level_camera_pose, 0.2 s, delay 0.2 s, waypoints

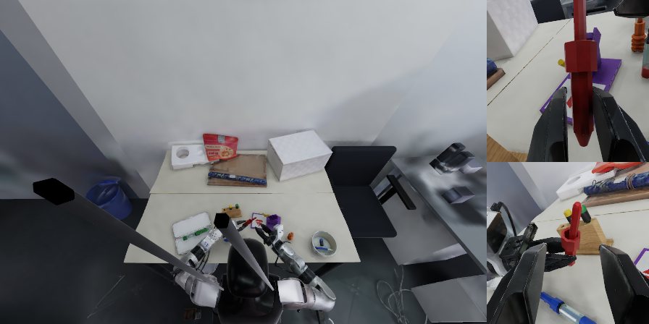R 77 876 348, -67 5 75, 66 50 56, 36. L 13 916 384, 90 13 41, 38 21 -90, 14. Camera 1019, 0 75 66, 100 0 0
R519719337433505575566550556036 L503729346590513541538521410014

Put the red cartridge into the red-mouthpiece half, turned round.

R520716338435501576567549556036 L503729346590513542539521410000
